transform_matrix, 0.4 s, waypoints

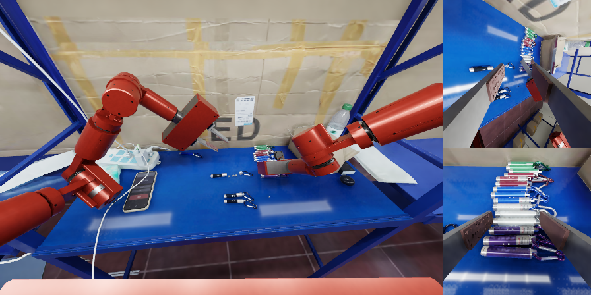R 547 -199 19, 70 7 -71, 10 -100 0, 72. L 523 4 153, 25 -66 -71, 11 -71 70, 42. Base. Head 0 38. Camera 107 2 462, 79 -1 -62, 0 -100 0
right matrix: 0.702 0.099 0.705 0.547 0.069 -0.995 0.072 -0.199 0.709 -0.002 -0.706 0.019; gripper: 0.072
left matrix: 0.961 0.111 0.253 0.523 0.256 -0.706 -0.661 0.004 0.105 0.700 -0.707 0.153; gripper: 0.042
base: 0.000 0.000 0.000
head: 0.000 0.663

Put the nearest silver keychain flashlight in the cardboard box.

right matrix: 0.701 -0.261 0.664 0.572 -0.299 -0.953 -0.059 -0.204 0.648 -0.157 -0.746 0.143; gripper: 0.031
left matrix: 0.961 0.111 0.254 0.523 0.256 -0.705 -0.661 0.004 0.106 0.700 -0.706 0.153
